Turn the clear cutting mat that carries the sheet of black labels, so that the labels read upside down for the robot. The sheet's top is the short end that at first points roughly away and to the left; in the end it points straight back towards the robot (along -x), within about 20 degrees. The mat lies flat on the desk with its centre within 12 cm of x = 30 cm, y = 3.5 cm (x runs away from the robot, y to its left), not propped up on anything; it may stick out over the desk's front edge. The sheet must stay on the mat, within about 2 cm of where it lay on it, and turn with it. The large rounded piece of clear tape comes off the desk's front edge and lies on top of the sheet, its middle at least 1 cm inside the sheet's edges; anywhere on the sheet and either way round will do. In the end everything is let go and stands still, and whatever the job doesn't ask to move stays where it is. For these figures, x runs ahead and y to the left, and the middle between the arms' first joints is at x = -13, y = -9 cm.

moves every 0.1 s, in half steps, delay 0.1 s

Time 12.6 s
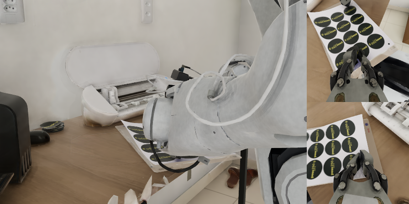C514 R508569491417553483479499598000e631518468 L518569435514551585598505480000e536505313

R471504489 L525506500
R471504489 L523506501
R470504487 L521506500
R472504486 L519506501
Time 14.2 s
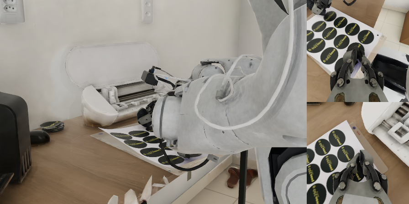C514 R486569484417553483479499598000e612523467 L523569436517552584598503479000e537505313

R476504477 L500506496
R476504477 L498506497
R476504477 L495506496
R476504477 L495506496
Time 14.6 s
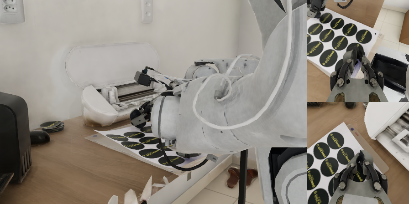C514 R481569481417553483479499598000e607524466 L523569436518552584598502478000e537505313

R476504477 L494506497
R476504477 L493506495497502499500
R477506479 L493506495
R477506479 L490506494
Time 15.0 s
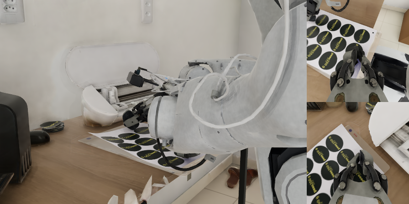C514 R476569478417553483479499598000e603524464 L522569435519552583597502477000e536506313

R478504481 L488506495
R478504481 L488506495
R478504481 L486506496
R477506479 L486506496
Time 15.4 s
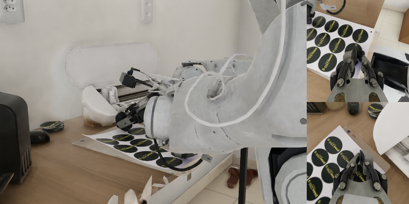C514 R471569474417553483479499598000e599524463 L521569435519552583597502477000e535506313

R477504479 L486506496497500499500
R477504479 L486506496
R478504481 L484506495
R478504482 L484504495
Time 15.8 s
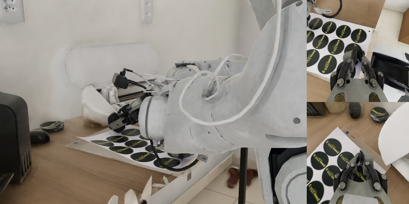C514 R466569471417553483479499598000e594523462 L519569435520552583597501476000e534506314

R479504484 L484506495
R482504485 L485506497
R486504487 L485504497
R489504488 L485504497
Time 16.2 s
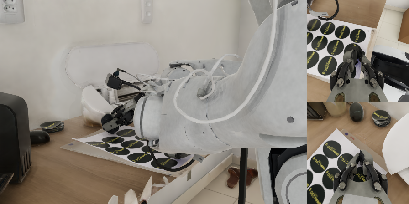C514 R462569469417553483479499598000e591523462 L517569434520553583597501476000e533506314

R494496490 L487496498
R498486492 L490486499
R511462496 L491462500
R519438501 L498438504
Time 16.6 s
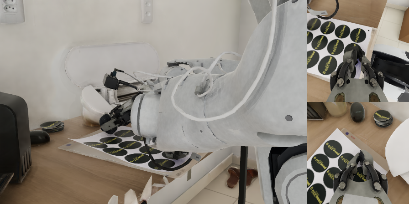C514 R461568468418554483479499598000e590523461 L516568433519555581597501476000e533506313

R512454505 L500450509
R502480503 L500476509
R500494500 L499488507
R498494501 L499488507
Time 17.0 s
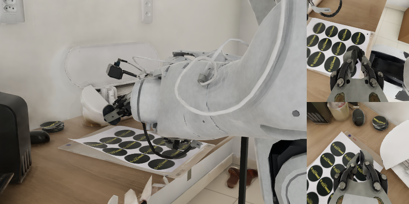C514 R463562468418554483479499598000e593523460 L516563433519555581597501477000e534504312

R498496501 L499488507
L498490505
L498492505
L499496503
